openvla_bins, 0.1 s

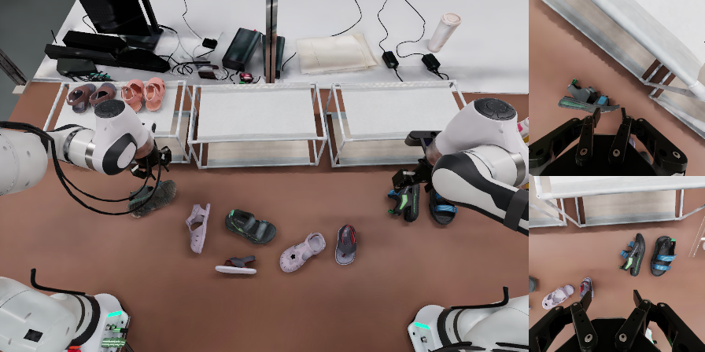R 433 42 843, 0 46 89, 100 0 0, 85. L -366 -12 999, 0 42 91, 78 -56 26, 43. Camera 1012, 0 -46 -89

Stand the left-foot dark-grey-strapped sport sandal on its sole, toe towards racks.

128 128 128 128 128 128 254 125 128 128 130 141 151 157
